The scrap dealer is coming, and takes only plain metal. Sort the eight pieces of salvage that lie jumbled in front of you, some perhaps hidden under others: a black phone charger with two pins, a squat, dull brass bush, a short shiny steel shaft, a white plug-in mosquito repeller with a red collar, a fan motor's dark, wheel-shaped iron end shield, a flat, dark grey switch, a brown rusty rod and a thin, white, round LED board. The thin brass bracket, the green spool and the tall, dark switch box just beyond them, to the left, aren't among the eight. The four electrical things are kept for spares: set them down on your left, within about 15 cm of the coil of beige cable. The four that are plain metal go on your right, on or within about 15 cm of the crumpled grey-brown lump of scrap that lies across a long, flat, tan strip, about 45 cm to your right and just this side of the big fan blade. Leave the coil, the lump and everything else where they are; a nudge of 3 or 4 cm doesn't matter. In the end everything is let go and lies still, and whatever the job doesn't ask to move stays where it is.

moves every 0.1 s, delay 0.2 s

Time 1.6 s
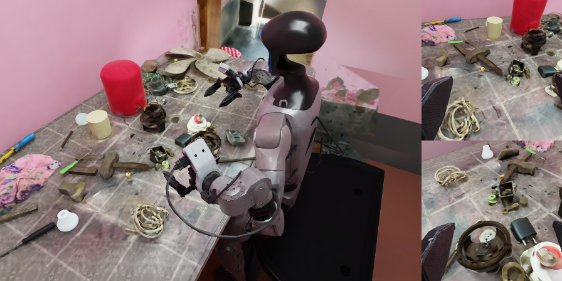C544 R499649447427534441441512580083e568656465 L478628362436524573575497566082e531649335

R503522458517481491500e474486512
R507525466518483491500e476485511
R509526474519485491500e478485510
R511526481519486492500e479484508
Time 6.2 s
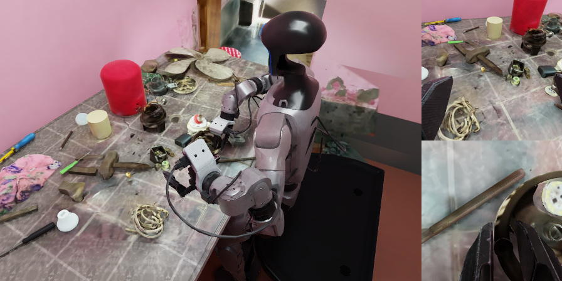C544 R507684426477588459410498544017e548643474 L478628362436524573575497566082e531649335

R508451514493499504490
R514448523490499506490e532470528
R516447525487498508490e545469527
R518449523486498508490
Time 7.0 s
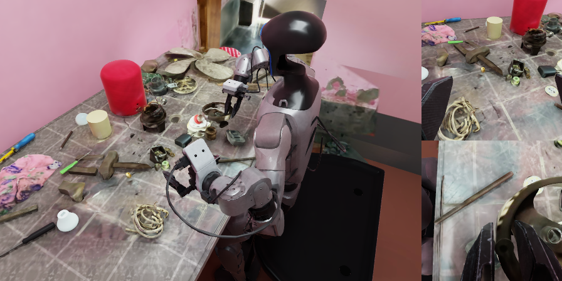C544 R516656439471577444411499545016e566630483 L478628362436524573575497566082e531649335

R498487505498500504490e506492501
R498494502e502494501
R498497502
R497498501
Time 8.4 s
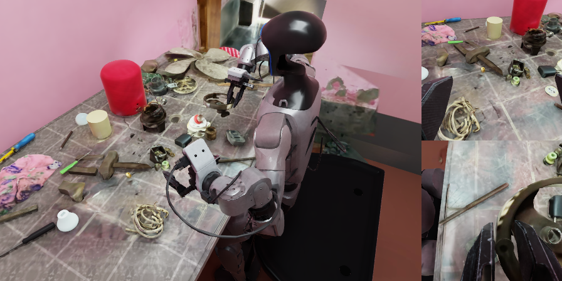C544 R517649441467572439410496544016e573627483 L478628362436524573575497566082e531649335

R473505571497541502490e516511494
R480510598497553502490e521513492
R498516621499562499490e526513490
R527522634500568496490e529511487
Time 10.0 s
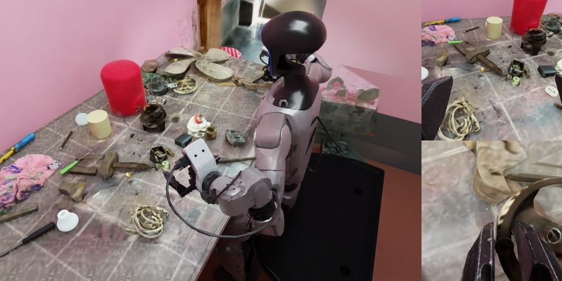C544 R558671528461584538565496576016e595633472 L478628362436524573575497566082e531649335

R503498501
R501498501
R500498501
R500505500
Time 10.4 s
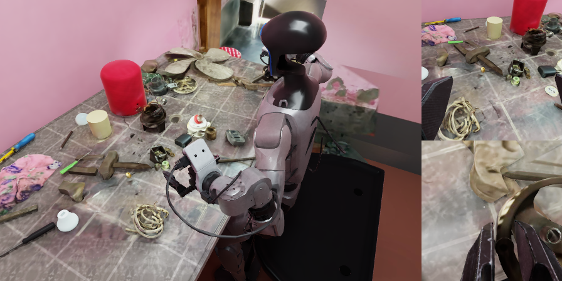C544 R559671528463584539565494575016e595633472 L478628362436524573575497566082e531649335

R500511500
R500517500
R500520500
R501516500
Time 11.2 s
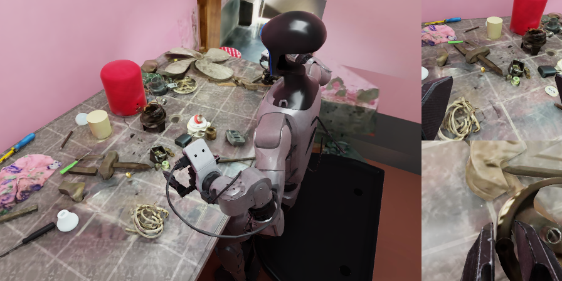C544 R559677528463584539565493576016e595636471 L478628362436524573575497566082e531649335

R500511500
R499510500
R499509499499500500518
R499506498499500500518
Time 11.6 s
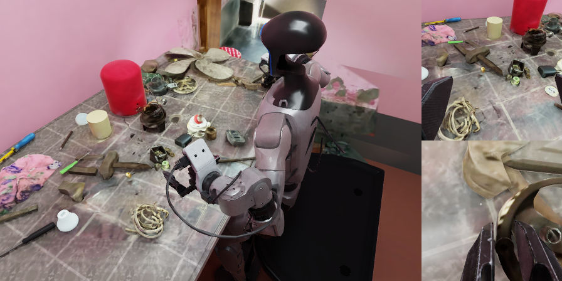C544 R560681528463584539565493576016e594637470 L478628362436524573575497566082e531649335

R500505497499500500515
R501506496
R501506496
R501506495
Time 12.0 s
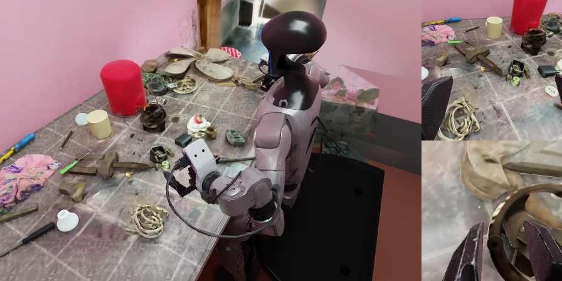C544 R559681529463583541565492576033e594638470 L478628362436524573575497566082e531649335

R501506496
R502491494
R503477491
R497459483499500501520
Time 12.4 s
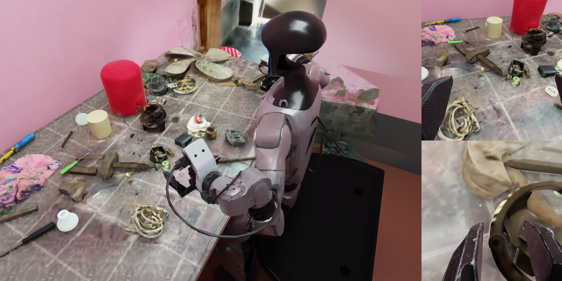C544 R560682528463584540565492576033e594638470 L478628362436524573575497566082e531649335

R487448477500500502520
R486454476500500502523
R489464479500500501513
R495481488500500501507
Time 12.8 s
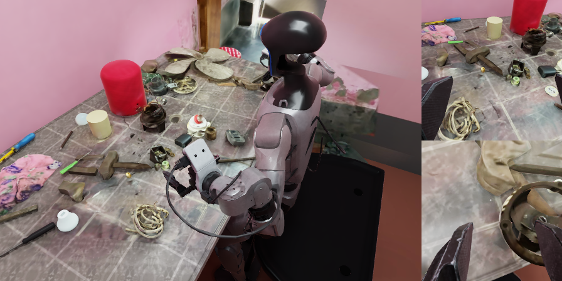C544 R558667522464584539565493576057e597634470 L478628362436524573575497566082e531649335

R497490495
R499497499
hold
hold
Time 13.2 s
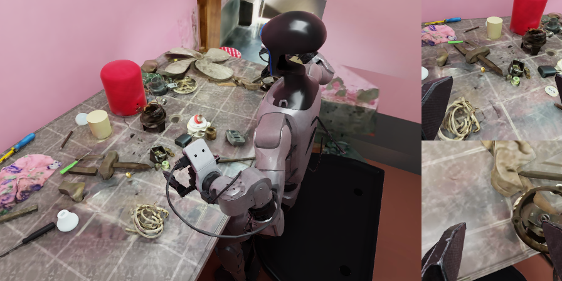C544 R556663519463584539565493576063e597633470 L478628362436524573575497566082e531649335

R499498500
hold
hold
hold
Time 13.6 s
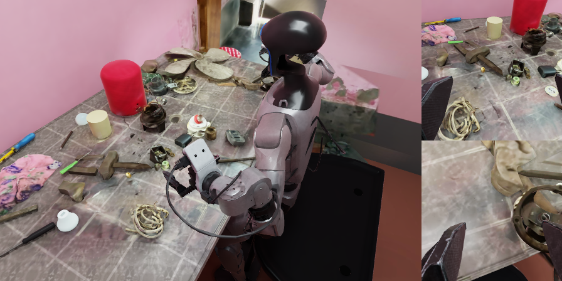C544 R556663518463584539565494576063e597633470 L478628362436524573575497566082e531649335

hold
L499500500e500501500
L497501501502500499500e498502502
L493503503505500498500e496504504
L488506504509499497500e494507506
L484509507512499495500e492509509
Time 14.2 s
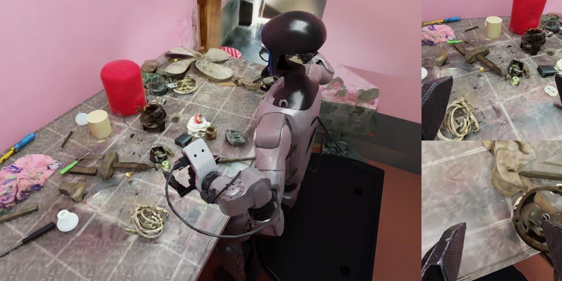C544 R556662519463584539565494576063e597633471 L477628362437524573575496566082e530649336

L481511511513500493500e489510511
L479514516514502492500e486511512
L477517521516503490500e485512515
L475520527516503488500e483513518
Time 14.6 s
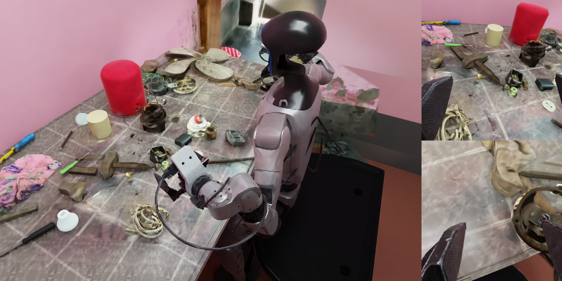C544 R556662519463584539565494576063e597633471 L470632364436517575573480566082e526653340

L474521535515505487500e480511520
L476523544514507485500e478511523
L478525553513509483500e477509525
L483524563510512482500e475508528
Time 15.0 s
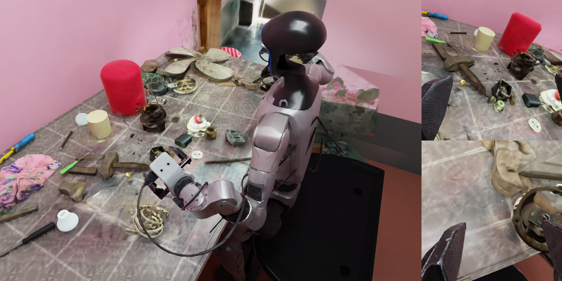C544 R556662519463584539565494576063e597633471 L460640375440511580570458558082e520657347

L489523571507514482500e475505530
L496522578503516483500e474503533
L505520584500518484500e475500535
L513518587496520486500e475497536
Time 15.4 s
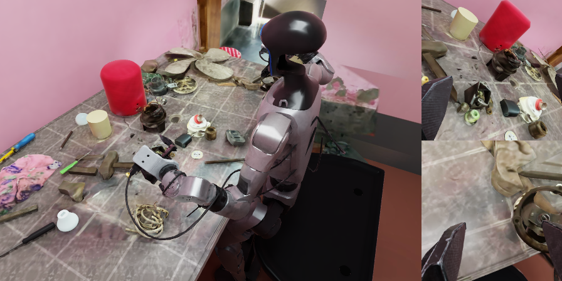C544 R556662519463584539565494576063e597633471 L454649397454514587564438544082e511659357

L523515587492522489500e476493537
L531514584488523492500e477490538
L538512579485523495500e479487538
L543512571482523499500e481484538
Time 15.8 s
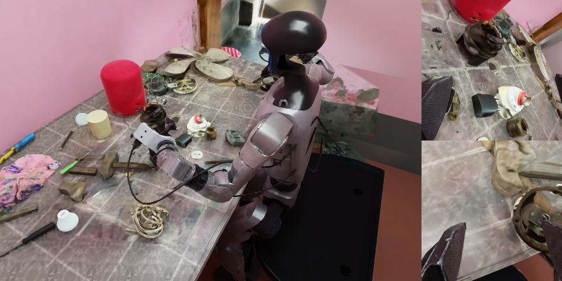C544 R556662519463584539565494576063e597633471 L459656426477528593563431536082e503657370

L545512563480522503500e484482537
L545512553479521507500e486480536
L543512543478520510500e489479534
L538511534478518513500e491478532
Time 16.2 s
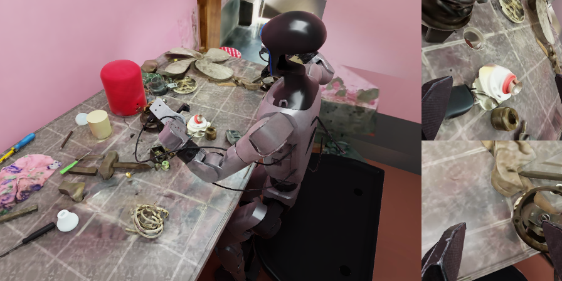C544 R556662519463584539565494576063e597633471 L472662448499550586572440536082e498652382

L533510526478516516500e493477530
L526508519480514517500e496478527
L521506514482513518500e498479525
L515504510484511518500e499480522
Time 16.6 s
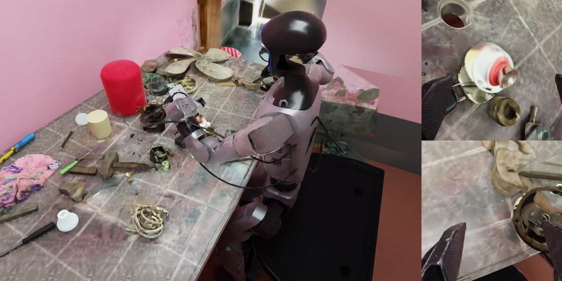C544 R556662519463584539565494576063e597633471 L482667457502573569586463536082e495645392

L509501507486509518500e500481519
L506499506488507516500e500483516
L503496505491506514500e501485514
L503494505494505511500e501488510
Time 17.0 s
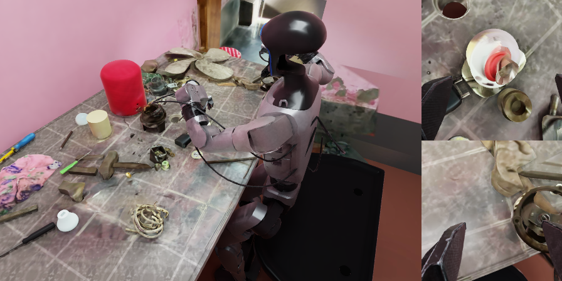C544 R556662519463584539565494576063e597633471 L485670459493585553594488532082e495640398

L502492505498504508500e501492507
L502491505500503504500e500494504
L503490507502502502500
L503490507502502502500
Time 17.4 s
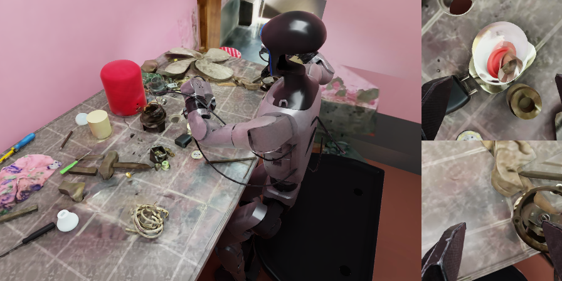C544 R556662519463584539565494576063e597633471 L485670459487587547595498530082e495638401

L503489507503502502500
L503489507503503502500
L502491505503502501500
L501494504
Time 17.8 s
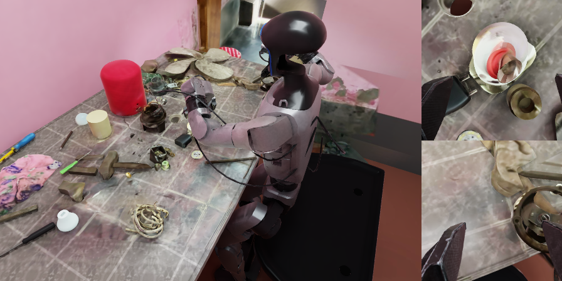C544 R556662519463584539565494576063e597633471 L486669460487587547596499529082e495637401

L500497502
L500498501
hold
hold
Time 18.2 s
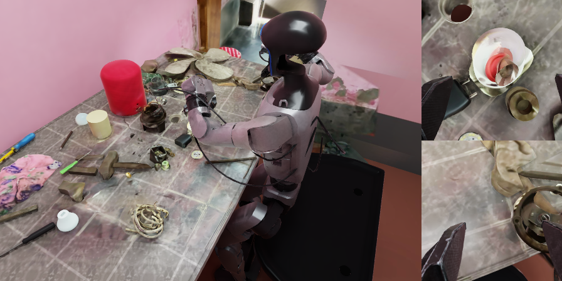C544 R556662519463584539565494576063e597633471 L486668460486586549596499528082e495637402

hold
hold
L500506502500501500480
L500511504500501500480
L498516505500500501488
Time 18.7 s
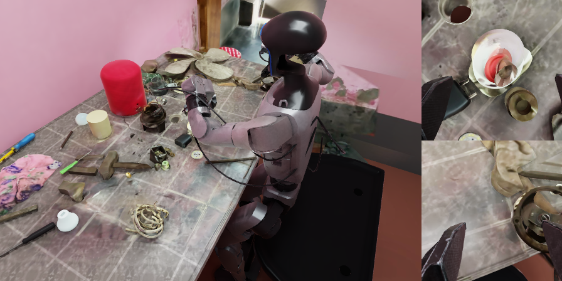C544 R556662519463584539565494576063e597633471 L486668461488586549596498528075e495637402

L496518505
L496514502e496496496
L496515501e496496496
L499517501
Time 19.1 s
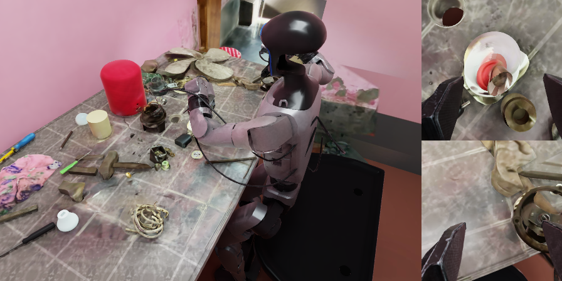C544 R556662519463584539565494576063e597633471 L486672463487585550596499527063e495637401

L500516503
L497514502
L496513501
L496510500499499500460
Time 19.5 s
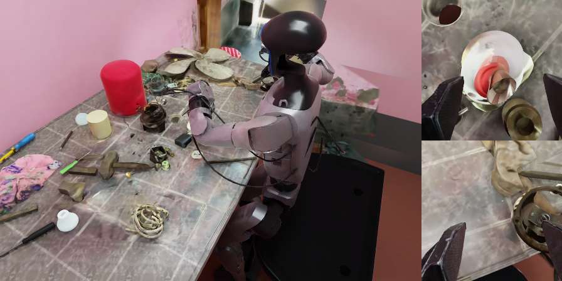C544 R556662519463584539565494576063e597633471 L486676464488586550596498527063e495637401

L497506499499499500460
L498504498499500500460
L499505497499500500465
L500505497499500500465
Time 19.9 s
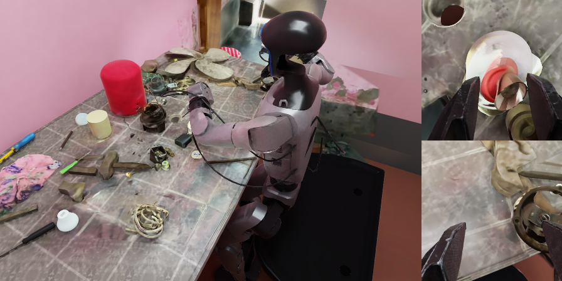C544 R556662519463584539565494576063e597633471 L485678464486585550596499527036e495637401

L500504497499500500465
L499499500
L498494502
L496485506
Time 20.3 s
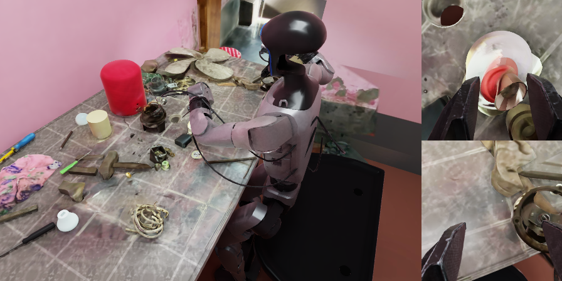C544 R556662519463584539565494576063e597633471 L485678464486585550596499527036e495636402

L494476511
L489461506504499500490
L485453497507498501490
L480447483511498503490
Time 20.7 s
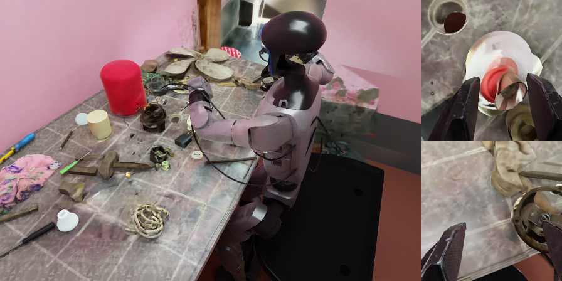C544 R556662519463584539565494576063e597633471 L484671467488586550597499526036e494632402

L482444478514500504490
L482444474515501505490e480488462
L485447475515502504490e483485462
L488458480512501503490
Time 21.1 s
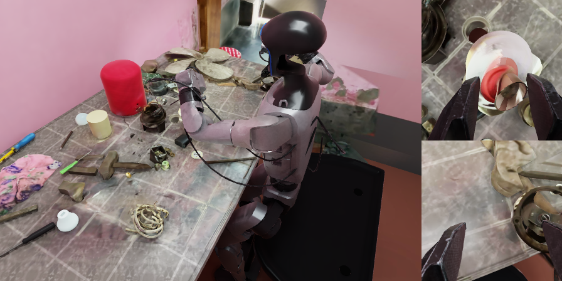C544 R556662519463584539565494576063e597633471 L476655458483579560596499528036e489628395

L494465489511502502490
L498477496507501501490
L497486498504500501490
L499491501
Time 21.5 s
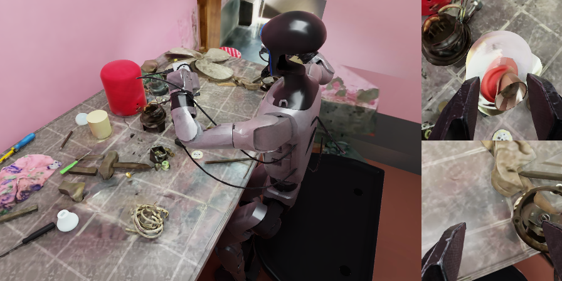C544 R556662519463584539565494576063e597633471 L473644452481572567596499527036e485625386

L497492501503499501490
L497492501503499501490
L497492501503498501490
L496494501
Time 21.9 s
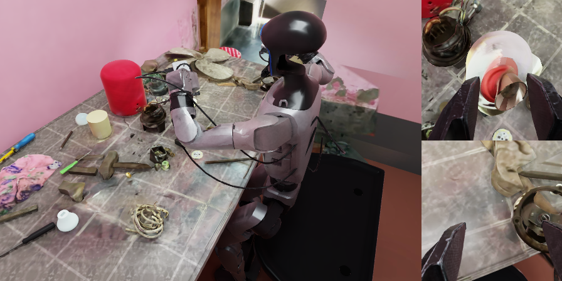C544 R556662519463584539565494576063e597633471 L473644452482571568596499526036e485625386

L498496501
L499498500
hold
hold
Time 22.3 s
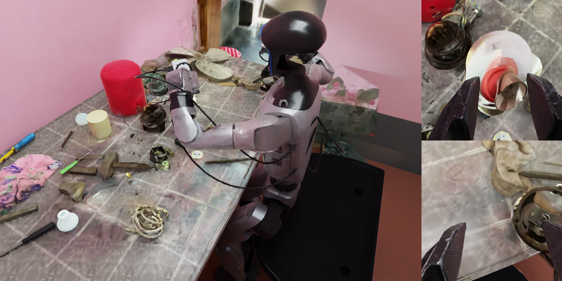C544 R556662519463584539565494576063e597633471 L473642452482570569596498527036e485625385

hold
hold
L492502495500496499490e500502497
L470509479500485496490e499508488
L443520454499470492490e500516475
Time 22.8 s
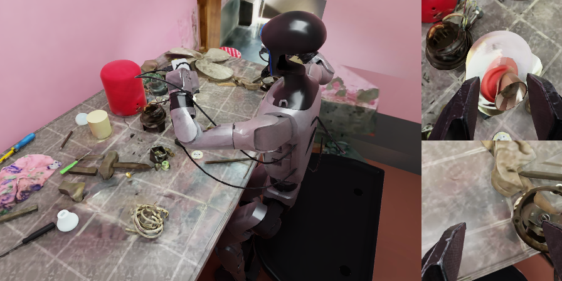C544 R556662519463584539565494576063e597633471 L472642452481569569596498528036e485626383

L424532423496456489490e503522463
L422539397493449488490e507522456
L435542379490447488490e511520454
L454538375488451490490e514515456
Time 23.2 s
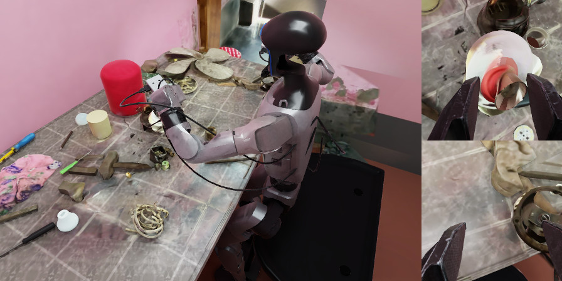C544 R556662519463584539565494576063e597633471 L449653427460576551572491569036e486632373

L474529391489461492490e513509464
L488516426493475495490e510504477
L496506465496488497490e504501490
L500502489498497499490
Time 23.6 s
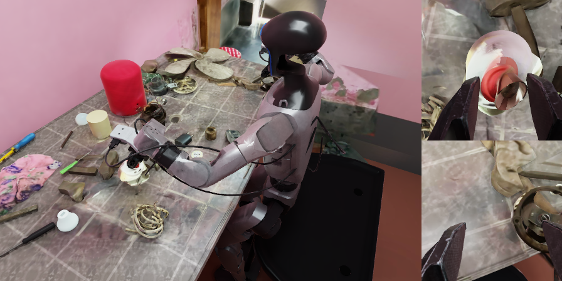C544 R556662519463584539565494576063e597633471 L438665388450585516527498596036e490636361

L502502497
L501501498
L501501498
L501501498
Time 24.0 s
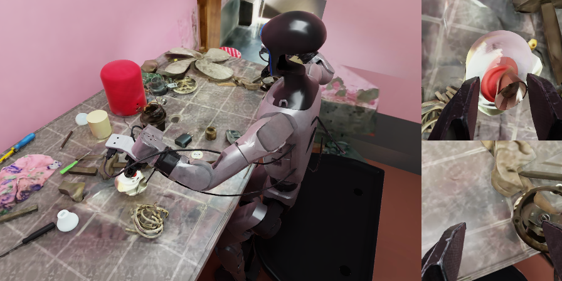C544 R556662519463584539565494576063e597633471 L437665386451586514524497597036e491637359

L501502498
L501502499
hold
hold
L500506499
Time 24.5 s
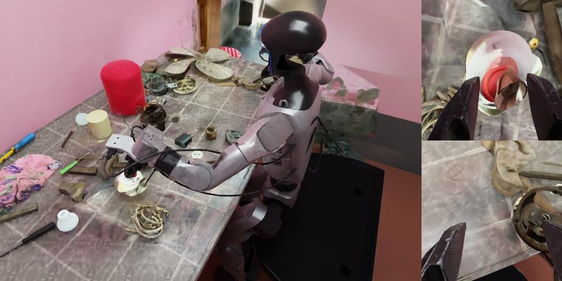C544 R556662519463584539565494576063e597633471 L438665385451586514524498597036e491637359

L500512499
L500516500
L499516502
L498511502
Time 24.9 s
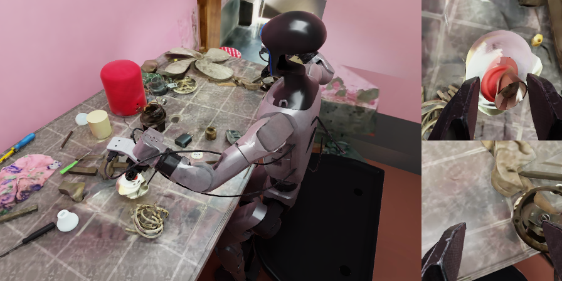C544 R556662519463584539565494576063e597633471 L438669384451587513525500597036e491638359

L498511502
L498513502
L499516502
L498511501
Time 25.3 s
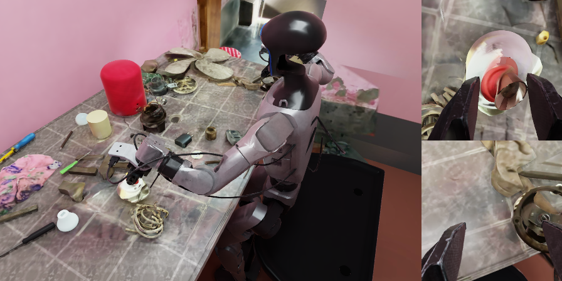C544 R556662519463584539565494576063e597633471 L438673385451586513525499597036e492640358

L498508502
L499507502
L499505502501499500518
L499502502501499500518e500498497
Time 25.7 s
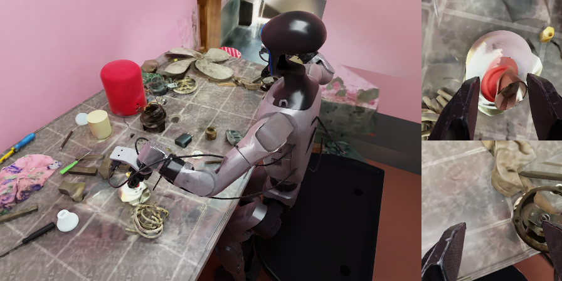C544 R556662519463584539565494576063e597633471 L438677385451586513525499597036e493641358

L500501502501500500516e500497497
L501502502
L501502503
L501501501
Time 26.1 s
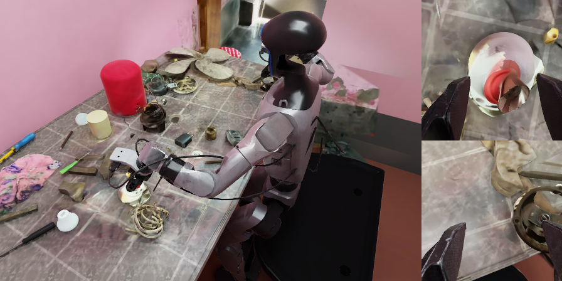C544 R556662519463584539565494576063e597633471 L437677385450586513524500597052e493641357

hold
L503490499
L505480498
L507468501501500503506
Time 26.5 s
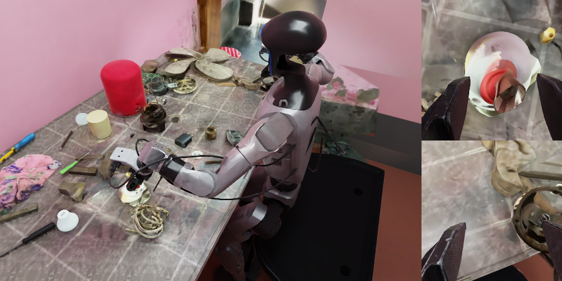C544 R556662519463584539565494576063e597633471 L438677385451586514524498597052e493641357

L507460505502500507506
L507463509503501511510
L505470510504501513507
L503482507503501509500
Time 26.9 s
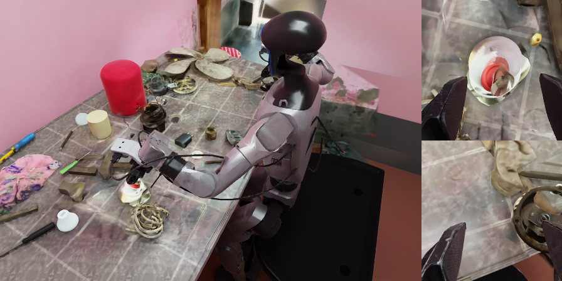C544 R556662519463584539565494576063e597633471 L440666386445583513523500597060e494641357

L500489501501500505500e501508507
L500497500
hold
hold
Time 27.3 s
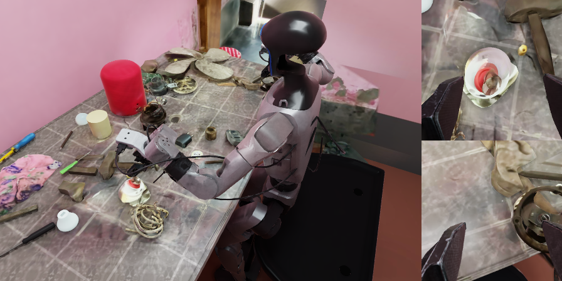C544 R556662519463584539565494576063e597633471 L441661388439578517525498597063e495644358

hold
hold
hold
hold
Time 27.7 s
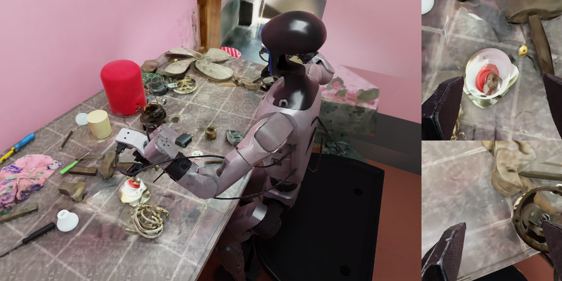C544 R556662519463584539565494576063e596633471 L441661387439578517525498597063e494644359

R498501499e499501501
R492505496498498500500e496503502
R483510491497494500500e493506503
R474517484495490500500e490509504
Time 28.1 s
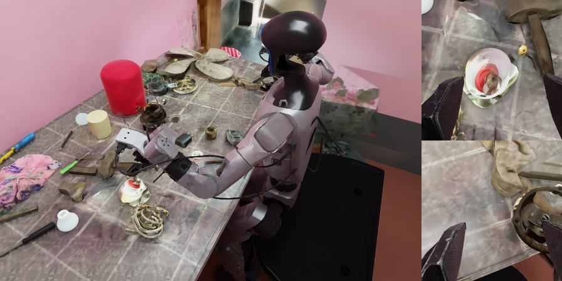C544 R555662519462584539565494576063e596634471 L441661388439578517525498597063e494644359

R466522477494486499500e487511504
R459523472494482499500e483513505
R453524465494479499500e479514506
R449523459494476500500e476514506
